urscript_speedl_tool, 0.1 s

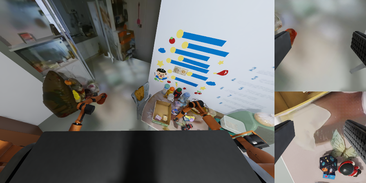R 453 901 314, -3 100 0, 70 2 72, 63. L -403 698 501, -2 65 76, 100 2 1, 73. Base. Camera 1059, 0 78 62, 100 0 0

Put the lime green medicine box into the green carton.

speedl(in_tool([-0.251, 0.146, 0.085, 0.11, 0.04, 1.71]), a=5) # right
rq_move(27) # right
speedl(in_tool([0.000, 0.000, 0.000, 0.00, 0.00, 0.00]), a=5) # left
rq_move(0) # left
set_base([0.000, 0.000, 0.00])
